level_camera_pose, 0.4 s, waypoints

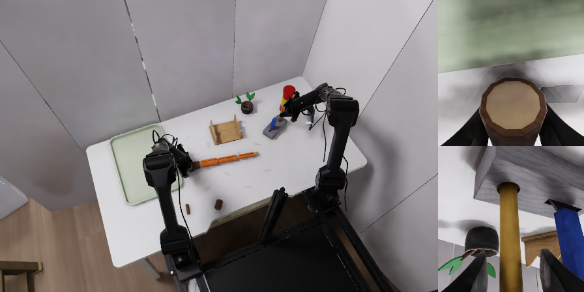R 297 1189 930, -63 77 14, -21 0 -98, 36. L -133 1274 689, 45 89 9, -22 1 98, 34. Camera 1292, 0 85 53, 100 1 0
R574797482437577514479500402036 L467818422545589509478501598034

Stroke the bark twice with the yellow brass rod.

R573798482437577513480500402036 L467818422545589508480501598024
